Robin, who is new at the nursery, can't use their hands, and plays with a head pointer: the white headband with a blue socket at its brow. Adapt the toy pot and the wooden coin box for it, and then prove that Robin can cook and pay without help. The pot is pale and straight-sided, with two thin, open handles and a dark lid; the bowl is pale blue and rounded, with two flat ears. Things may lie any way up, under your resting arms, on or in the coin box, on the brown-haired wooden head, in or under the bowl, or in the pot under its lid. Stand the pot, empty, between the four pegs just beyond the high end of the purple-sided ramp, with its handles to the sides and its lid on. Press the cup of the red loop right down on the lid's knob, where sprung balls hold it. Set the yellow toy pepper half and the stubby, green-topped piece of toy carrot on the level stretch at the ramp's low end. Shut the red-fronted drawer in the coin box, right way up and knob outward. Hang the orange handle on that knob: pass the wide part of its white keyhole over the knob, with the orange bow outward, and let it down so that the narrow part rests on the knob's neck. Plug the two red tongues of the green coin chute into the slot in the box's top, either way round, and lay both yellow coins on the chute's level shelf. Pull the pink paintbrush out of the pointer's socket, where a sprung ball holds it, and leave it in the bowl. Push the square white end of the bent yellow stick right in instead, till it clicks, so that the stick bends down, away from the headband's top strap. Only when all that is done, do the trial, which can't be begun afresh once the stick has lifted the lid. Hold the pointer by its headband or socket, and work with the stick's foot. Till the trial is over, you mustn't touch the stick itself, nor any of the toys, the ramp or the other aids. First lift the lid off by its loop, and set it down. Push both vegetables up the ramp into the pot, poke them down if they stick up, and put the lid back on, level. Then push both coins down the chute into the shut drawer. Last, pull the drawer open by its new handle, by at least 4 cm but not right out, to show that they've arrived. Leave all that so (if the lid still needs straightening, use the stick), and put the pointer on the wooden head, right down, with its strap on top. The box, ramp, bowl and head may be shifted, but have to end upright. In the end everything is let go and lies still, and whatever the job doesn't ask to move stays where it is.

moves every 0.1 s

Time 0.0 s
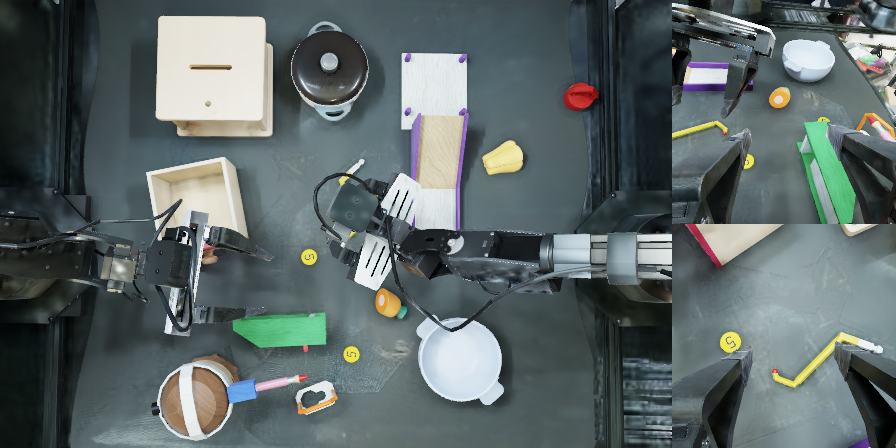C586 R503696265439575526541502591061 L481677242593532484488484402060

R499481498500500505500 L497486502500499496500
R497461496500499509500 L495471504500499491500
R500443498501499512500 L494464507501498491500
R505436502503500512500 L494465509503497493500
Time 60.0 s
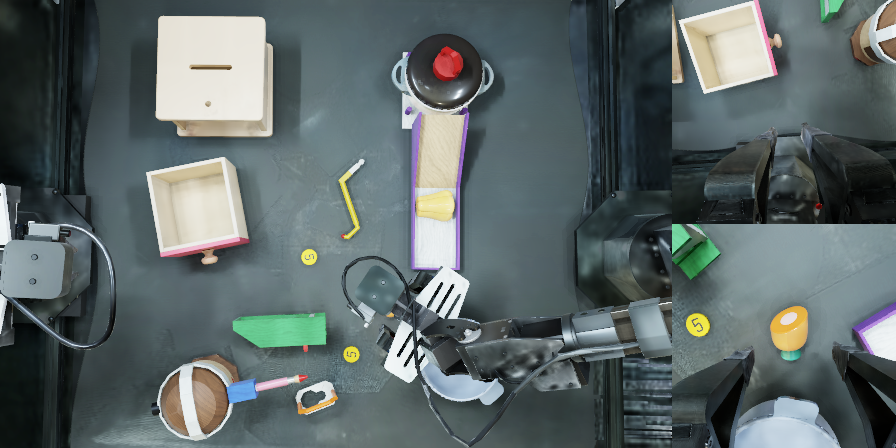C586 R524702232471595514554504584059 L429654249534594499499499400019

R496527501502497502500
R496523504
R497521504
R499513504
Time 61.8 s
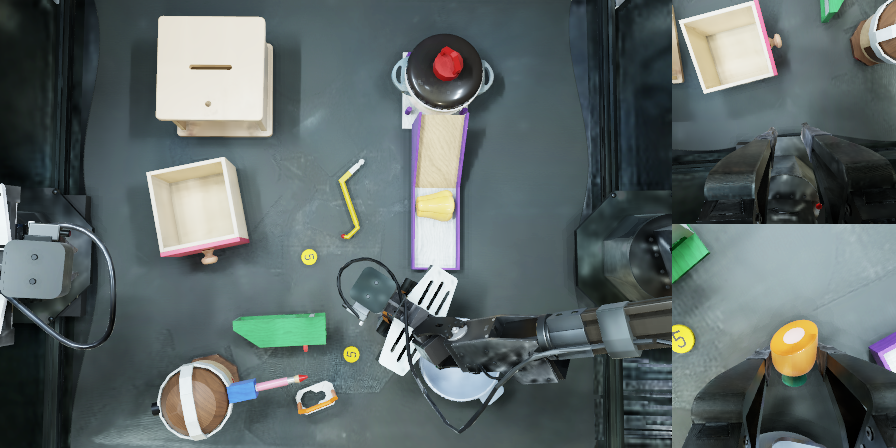C586 R523710233470594515553503585030 L429654249534594499499499400019

R499499499500499500470
R500500500500500500471
R500500500500500500472
R500499499500500500472
R499499499
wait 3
R500487499
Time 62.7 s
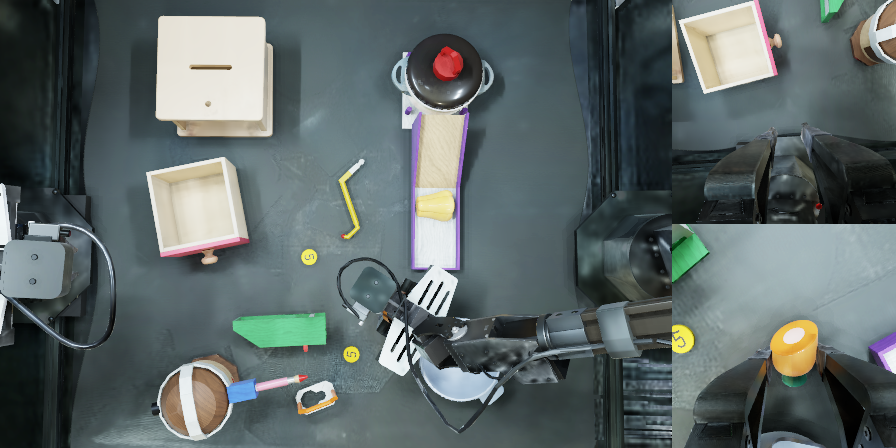C586 R523710233471594515553503585029 L429654249534594499499499400019

R499475500
R498470501500498500490
R496471502500497501490
R503479515500493498490
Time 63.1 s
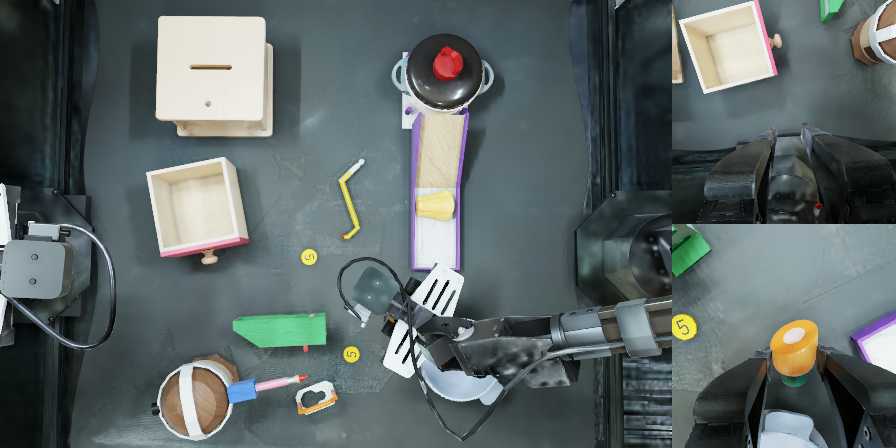C586 R525704234473595515549500587029 L429654249534594499499499400019

R507482525500490495490
R519485540499482491490
R531489549497476487490
R534491545494475489490
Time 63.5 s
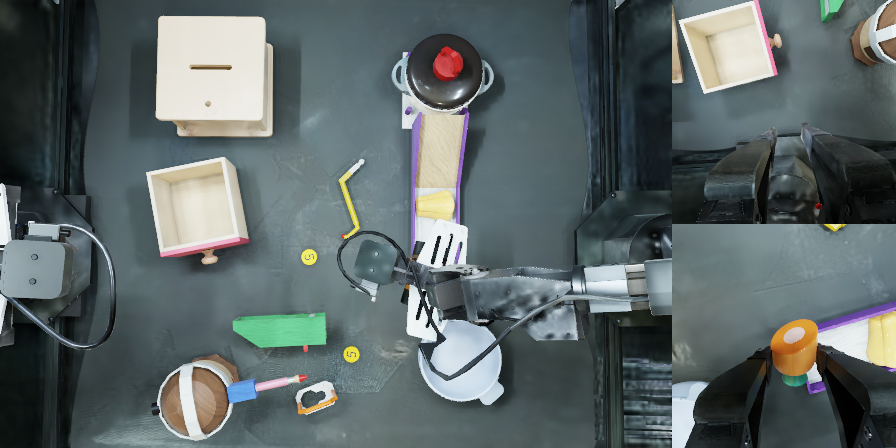C586 R532700248483598508524496597029 L429654249534594499499499400019

R533492535491476492490
R524499521492483496490
R515504511494490499490
R508514503497496501490
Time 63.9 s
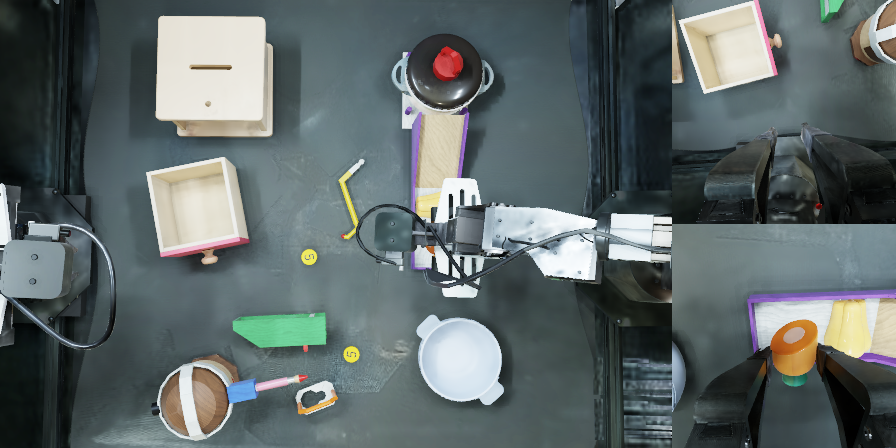C586 R540700256489599497503503600029 L429654249534594499499499400019

R503521499
R501517499
R501510499
R501504499
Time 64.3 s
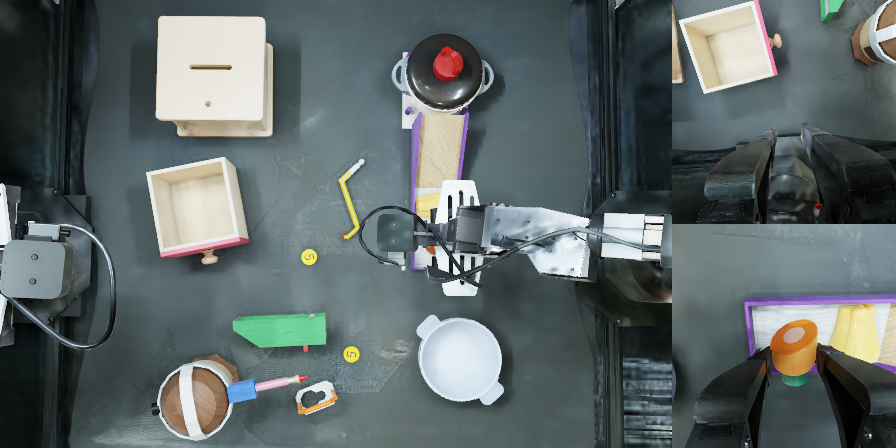C586 R540704256487599497502504600029 L429654249534594499499499400019

R501502499
R500502500
R501502499
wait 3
R500503500498500498490
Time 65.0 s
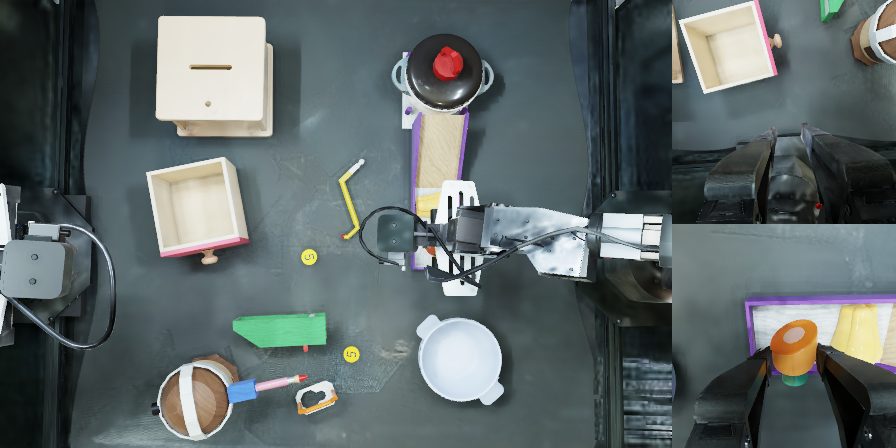C586 R541705255488599496502504600029 L429654249534594499499499400019

R501507500497502496490
R500508501497503497490
R497506501498502499490
R495504501
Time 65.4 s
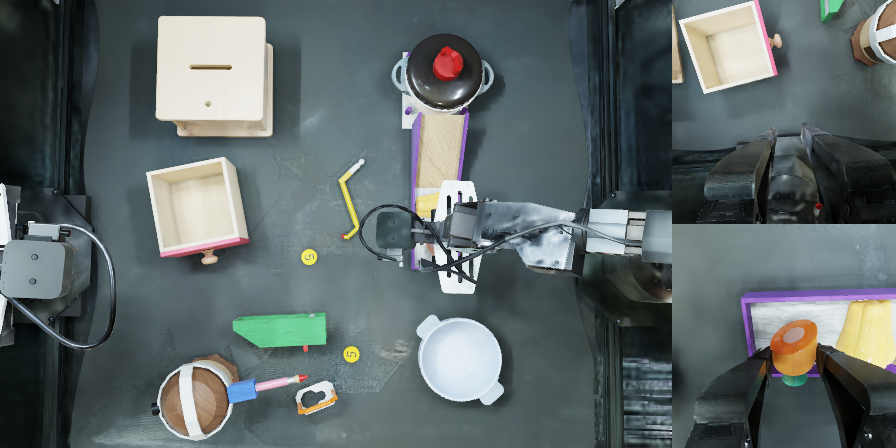C586 R542709255492599493504507600029 L429654249534594499499499400019

R495504501
R495503501
R496500501
R497500501
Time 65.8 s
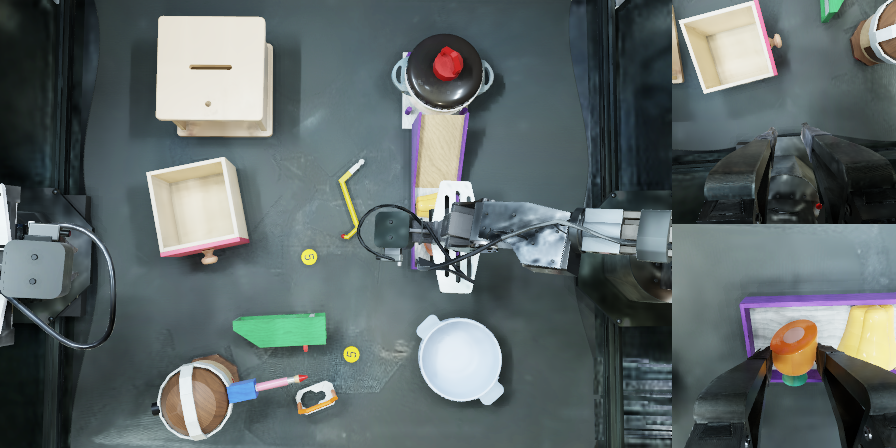C586 R542709255492599493504508600029 L429654249534594499499499400019

R497500501
R497500501
R496499501
R497500501
R497500501
R499500500500500500514
R499499499500500500507
R500500499500499500505
hold
